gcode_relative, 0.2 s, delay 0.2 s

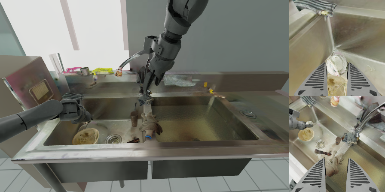R 552 -4 235, 39 21 -90, 67 -74 11, 69. L 662 434 -84, 63 23 -75, 35 -94 1, 65. Base. Camera 45 27 474, 86 0 -50, 1 -100 1

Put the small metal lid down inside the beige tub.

T1 G91 G1 X0.0 Y0.0 Z0.0 A0.0 B0.0 C0.0 S70.3
T2 G91 G1 X-1.6 Y0.9 Z-0.5 A0.1 B0.1 C0.0 S50.2
